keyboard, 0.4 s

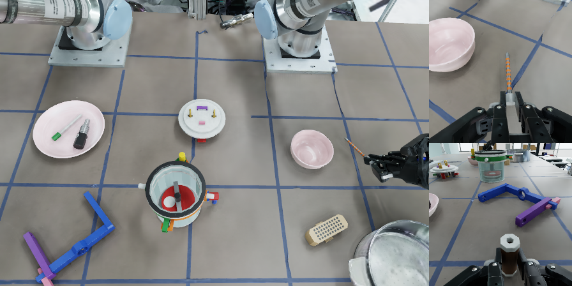R -521 760 209, 89 45 3, 3 1 -100, 23. L 479 748 394, -38 72 58, 83 0 55, 16. Camera 801, 5 86 50, 100 -5 0

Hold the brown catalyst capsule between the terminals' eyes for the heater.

R> r17 x23 L> x16
